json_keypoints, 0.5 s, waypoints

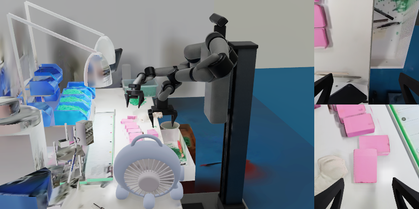R 422 -243 62, 19 66 -73, 96 -27 0, 67. L 294 192 118, -2 1 -100, -100 -3 2, 89. Camera 479 1801 815, -9 -93 -34, -100 10 0
{"right": {"points": [399.9, -322.2, 148.9, 380.6, -231.0, 61.8, 464.1, -254.4, 62.0]}, "left": {"points": [296.4, 190.0, 238.4, 239.6, 189.9, 119.4, 348.9, 193.3, 117.5]}}

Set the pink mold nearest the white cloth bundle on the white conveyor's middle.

{"right": {"points": [399.3, -298.4, 100.1, 379.1, -206.9, 13.1, 464.1, -231.5, 12.5]}}
